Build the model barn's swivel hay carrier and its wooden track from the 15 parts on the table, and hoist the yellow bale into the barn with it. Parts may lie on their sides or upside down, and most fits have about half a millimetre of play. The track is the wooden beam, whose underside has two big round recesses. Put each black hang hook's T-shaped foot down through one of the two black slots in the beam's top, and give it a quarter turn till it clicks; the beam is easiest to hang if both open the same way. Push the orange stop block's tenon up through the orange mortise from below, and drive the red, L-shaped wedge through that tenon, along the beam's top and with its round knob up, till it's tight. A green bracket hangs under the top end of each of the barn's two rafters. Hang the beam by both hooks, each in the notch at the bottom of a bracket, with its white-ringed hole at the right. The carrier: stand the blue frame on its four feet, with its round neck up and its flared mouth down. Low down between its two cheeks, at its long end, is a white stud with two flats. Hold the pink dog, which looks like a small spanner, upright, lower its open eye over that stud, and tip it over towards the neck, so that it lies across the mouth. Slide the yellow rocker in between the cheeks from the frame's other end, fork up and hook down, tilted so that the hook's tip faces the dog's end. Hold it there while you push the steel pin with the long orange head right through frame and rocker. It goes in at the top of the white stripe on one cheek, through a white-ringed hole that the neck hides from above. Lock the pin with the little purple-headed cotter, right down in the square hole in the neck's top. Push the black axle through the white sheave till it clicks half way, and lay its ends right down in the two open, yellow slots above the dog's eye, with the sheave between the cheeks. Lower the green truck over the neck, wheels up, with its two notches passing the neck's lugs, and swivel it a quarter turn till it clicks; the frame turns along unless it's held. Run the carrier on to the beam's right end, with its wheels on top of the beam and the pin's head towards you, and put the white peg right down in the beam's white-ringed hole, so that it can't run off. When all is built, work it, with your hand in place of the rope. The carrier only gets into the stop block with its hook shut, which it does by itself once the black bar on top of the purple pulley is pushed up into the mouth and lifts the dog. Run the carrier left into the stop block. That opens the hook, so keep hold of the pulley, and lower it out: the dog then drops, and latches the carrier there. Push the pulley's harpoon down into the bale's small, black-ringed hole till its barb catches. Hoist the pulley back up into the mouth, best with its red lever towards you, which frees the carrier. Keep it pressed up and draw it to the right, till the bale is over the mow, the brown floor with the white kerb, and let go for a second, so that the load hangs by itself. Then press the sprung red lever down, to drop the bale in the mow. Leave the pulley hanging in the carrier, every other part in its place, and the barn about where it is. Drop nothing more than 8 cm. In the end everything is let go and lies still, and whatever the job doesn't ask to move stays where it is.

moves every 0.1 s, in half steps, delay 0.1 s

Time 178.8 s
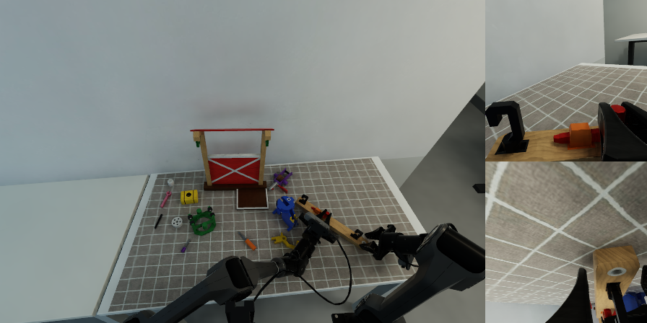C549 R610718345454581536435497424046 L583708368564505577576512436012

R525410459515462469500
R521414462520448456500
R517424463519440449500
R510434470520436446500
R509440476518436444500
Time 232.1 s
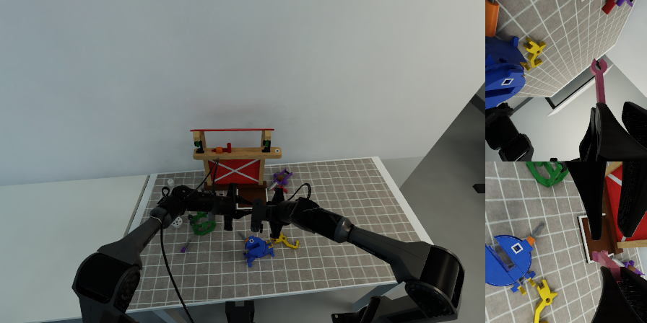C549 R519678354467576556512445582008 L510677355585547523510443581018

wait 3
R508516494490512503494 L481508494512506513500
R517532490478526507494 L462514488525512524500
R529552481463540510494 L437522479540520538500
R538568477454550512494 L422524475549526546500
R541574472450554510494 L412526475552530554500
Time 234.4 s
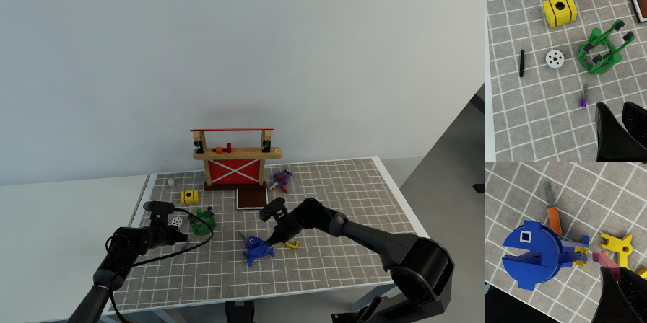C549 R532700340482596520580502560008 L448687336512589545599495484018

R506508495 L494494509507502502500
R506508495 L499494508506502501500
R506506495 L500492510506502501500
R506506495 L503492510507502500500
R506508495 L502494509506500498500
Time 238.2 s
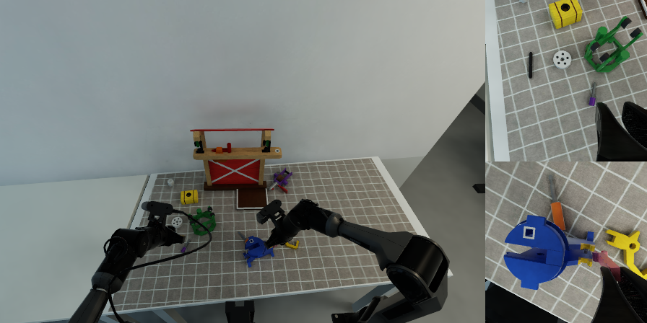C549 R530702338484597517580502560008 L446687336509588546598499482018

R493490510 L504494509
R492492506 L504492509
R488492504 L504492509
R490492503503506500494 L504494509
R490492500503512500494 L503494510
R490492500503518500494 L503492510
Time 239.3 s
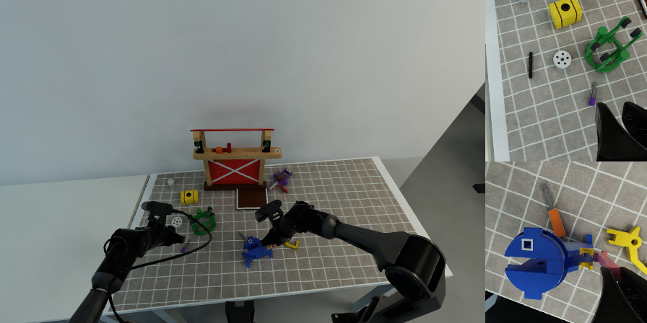C549 R529701338488597520588501548008 L446687336509588546598499482018

R487492499504512502494 L503494510
R486492501503510500494 L503492510
R486492501503506500494 L504492509
R486492501 L504494509
R486492501 L504492509
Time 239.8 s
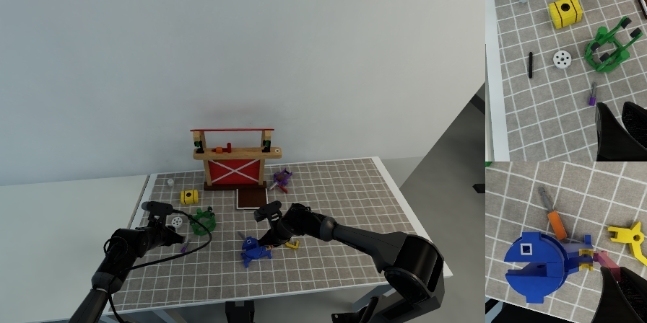C549 R528701337490597521591501541008 L446687336509588546598499482018

R484492502 L504492509
R485492503 L504492509
R489492506 L503494510
R490492507 L503494510
R490490507 L504492509
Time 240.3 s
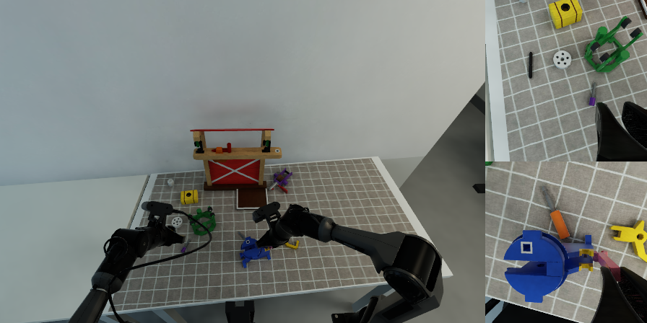C549 R527701336490597521591501541008 L446687336509588546598499482018

R490490507 L504492509
R492490506 L504494509
R492492506 L503494510
R492492506 L503492510
R492492506 L504492509
R492492506 L504492509
R492492506 L504494509
R494492505 L504494509
R496494505 L504494509
R498496504 L503492510
R498496504 L503492510
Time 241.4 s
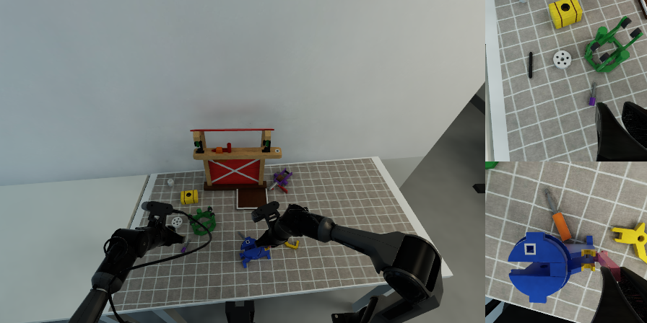C549 R526701336490597522591500541008 L446687336509588546598499482018

R498496504 L503494508
R498496504 L503494508
R498496504 L503494508
R498496504 L503494508
L503496508
L503494508
L502496506
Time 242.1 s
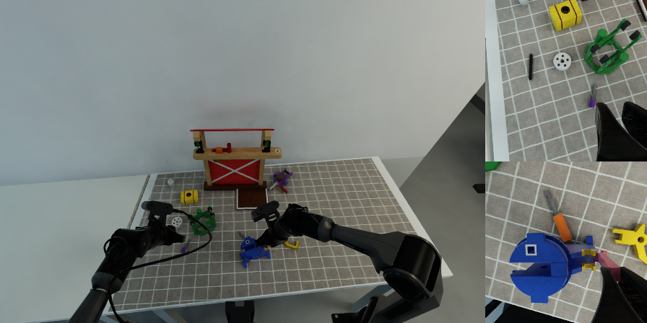C549 R526701337489597522591501541008 L446687337509588547598499482018

L502496503
L502496503
L502498503
R507500502 L502498503
R511502504500498503494 L502496503
R515502507 L501496504
R514502502498492501494 L501498504
R512500499498488501494 L502498503
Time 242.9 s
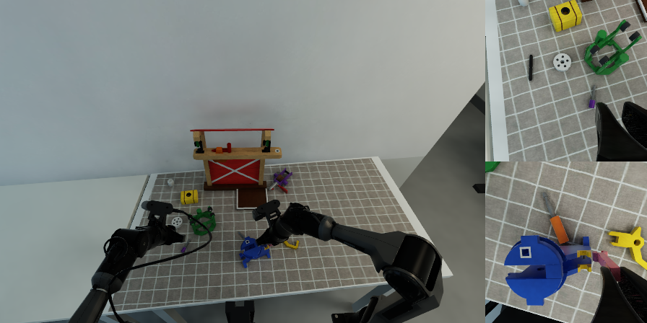C549 R527701338489597522591500542008 L446687337509588547598499482018

R509498496498484501494 L502496503
R509498496498482501494 L502498503
R508500494498482501494 L501498504
R508500494498482501494 L501496504
R508500494498488501494 L501498504
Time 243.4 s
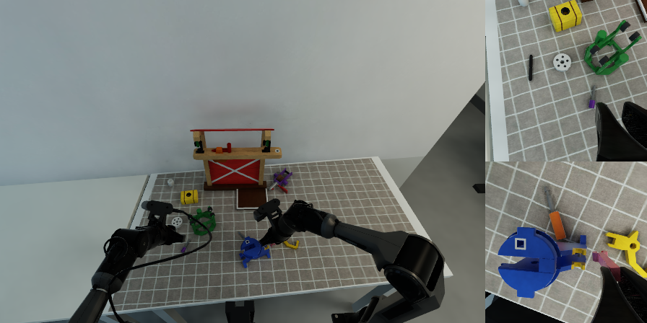C549 R528701339488597521585500552008 L446687337510588547598499482018

R505500494500494503494 L502498503
R502500493 L502498503
R502500493 L502498503
R501498494 L502498503
R501498494 L501498504
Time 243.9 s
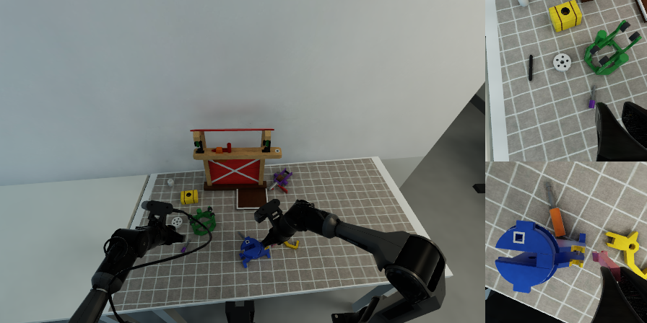C549 R529701339487597520583500555008 L446687337510588547598499482018

R501498494
R501498494
R501498494
R502500496
hold
hold
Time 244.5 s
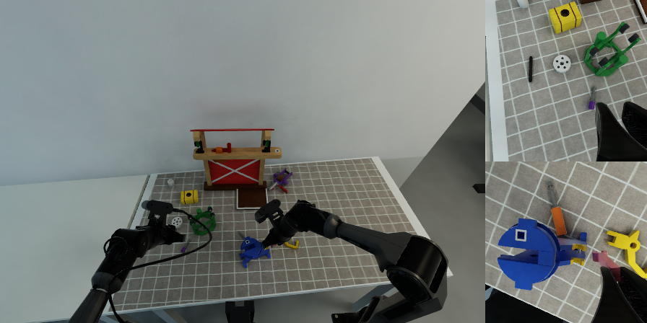C549 R529701338486597520583501555008 L446686337510587548598499482018

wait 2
R490500497500498500494
R482500493499496498494
R482500496
R485500496
R490502497
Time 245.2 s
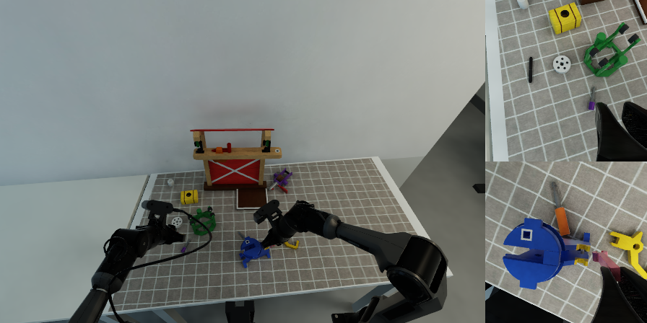C549 R528700338485597520582501557008 L446686337510587548598499482018

R490504497
R490504497
R490504497
R493502500
R495502506
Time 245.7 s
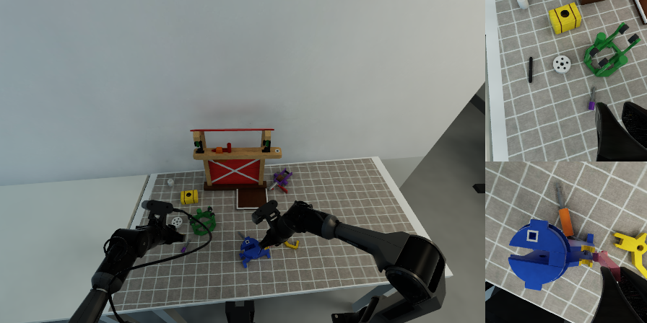C549 R526700337485597520582501557008 L446686337510587548598499482018

R493504508
R493504508
R496504505
R498502504
R496502501
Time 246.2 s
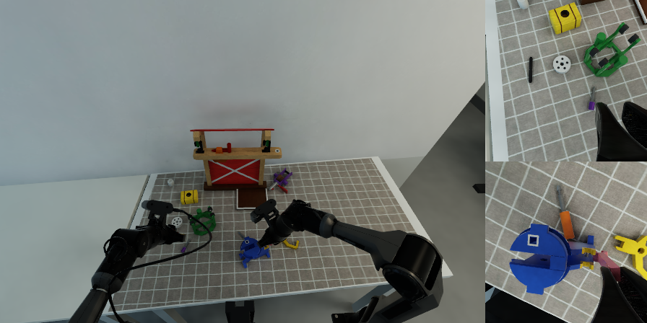C549 R526700338485597520582501557008 L446686337510587548598499482018

R492502499
R492504496499508498494
R494504495499516498494
R492504493498522497494
R495506494498522497494
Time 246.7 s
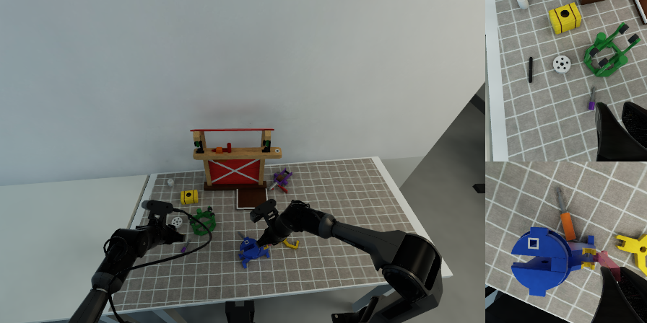C549 R525700338485597520585502552008 L446686337510587548598499482018

R495504494498522497494
R495504496498520497494
R495504496499518496494
R494504495499516496494
R494504495499510496494
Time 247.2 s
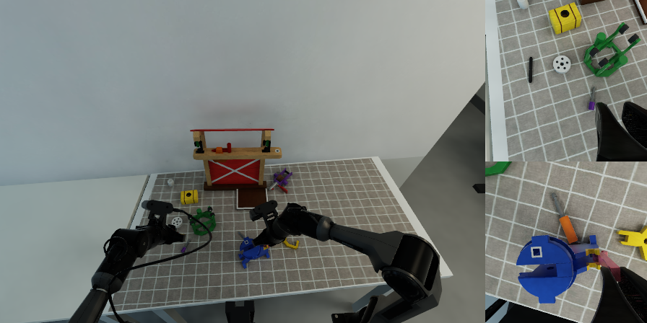C549 R524700336488597521592503540008 L446686337510587548598499482018

R492504496499506496494
R492504496
R492504496
R496504498
R499504498
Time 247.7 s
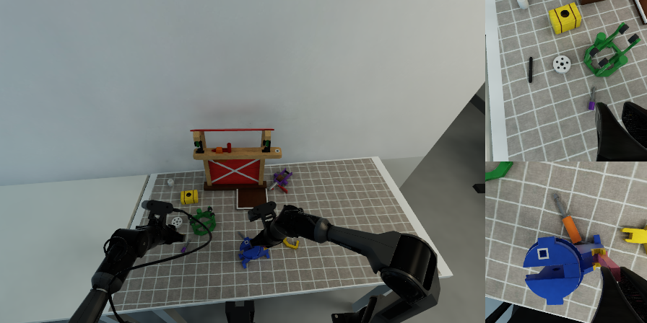C549 R522700335488597522593503537008 L446686337510587548598499482018

R500504500
R500504500
R500504500
R500504500
R501504502
hold
